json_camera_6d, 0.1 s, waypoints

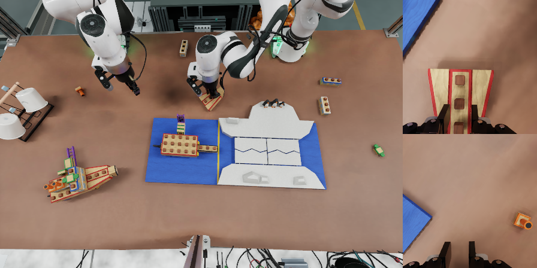R -301 -198 883, 2 33 94, -62 -74 27, 25. L 46 -201 983, 7 29 96, -56 -78 27, 29. Camera 936, -2 -33 -94
{"right": {"position": [-0.301, -0.198, 0.883], "rotation": [-0.788, 0.586, -0.191, -0.616, -0.740, 0.270], "gripper": 0.025}, "left": {"position": [0.046, -0.201, 0.983], "rotation": [-0.825, 0.555, -0.110, -0.562, -0.781, 0.272], "gripper": 0.029}}

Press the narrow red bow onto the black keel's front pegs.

{"right": {"position": [-0.302, -0.198, 0.884], "rotation": [-0.788, 0.586, -0.188, -0.615, -0.742, 0.267], "gripper": 0.025}, "left": {"position": [0.040, -0.191, 0.991], "rotation": [-0.833, 0.542, -0.114, -0.549, -0.782, 0.296], "gripper": 0.029}}
